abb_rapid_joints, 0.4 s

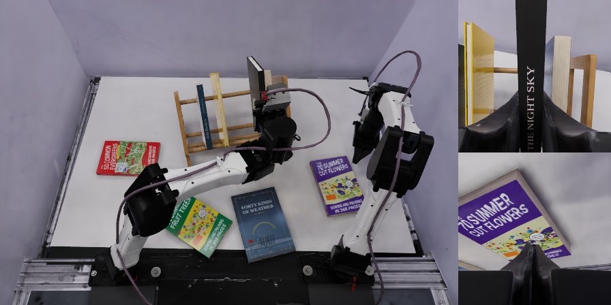R joints -17 123 103 -77 0 1, 335 -408 77, -10 3 -99, -32 -95 0, 0. L joints -62 119 100 21 -72 -2, 389 -82 296, 98 17 2, 17 -98 6, 16. Camera -157 14 953, 51 -1 -86, -1 -100 0
T_ROB_R: MoveAbsJ [-17.0,122.8,102.8,-76.7,0.3,1.5], vmax, fine, tool0;
T_ROB_R: g_MoveTo 0.0;
T_ROB_L: MoveAbsJ [-62.4,118.7,99.8,20.6,-71.7,-1.6], vmax, fine, tool0;
T_ROB_L: g_MoveTo 15.9;

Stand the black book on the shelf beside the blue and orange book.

T_ROB_L: MoveAbsJ [-60.2,120.5,97.4,20.3,-70.5,-2.6], vmax, fine, tool0;
T_ROB_L: g_MoveTo 0.0;
